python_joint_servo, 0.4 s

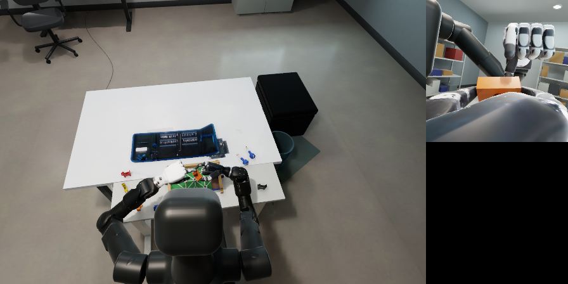R joints -38 -9 0 17 17 13 68, 402 -7 246, -60 74 32, 80 57 19, 46, tips -34 81 169, -36 146 180, -33 94 115, -52 94 112, -70 99 108. L joints -40 39 -31 -25 33 -8 -14, 394 24 269, 25 -72 -65, 25 -60 76, 47, tips 3 85 165, 5 152 179, 14 99 111, 32 102 111, 50 107 111. Camera -87 -48 1237, 57 -3 -82, -3 -100 2
right.servo_j([-0.670, -0.162, 0.008, 0.300, 0.298, 0.235, 1.182])
right.gripper.move(0.046)
right.move_thumb(-0.034, 0.081, 0.169)
right.move_index(-0.036, 0.146, 0.180)
right.move_middle(-0.033, 0.094, 0.115)
right.move_ring(-0.052, 0.094, 0.112)
right.move_little(-0.070, 0.099, 0.108)
left.servo_j([-0.698, 0.681, -0.536, -0.433, 0.576, -0.140, -0.242])
left.gripper.move(0.047)
left.move_thumb(0.003, 0.085, 0.165)
left.move_index(0.005, 0.152, 0.179)
left.move_middle(0.014, 0.099, 0.111)
left.move_ring(0.032, 0.102, 0.111)
left.move_little(0.050, 0.107, 0.111)

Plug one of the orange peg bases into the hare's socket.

right.servo_j([-0.670, -0.162, 0.008, 0.298, 0.299, 0.235, 1.181])
right.gripper.move(0.036)
left.servo_j([-0.699, 0.636, -0.581, -0.395, 0.634, -0.148, -0.218])
left.gripper.move(0.052)
left.move_little(0.050, 0.107, 0.110)
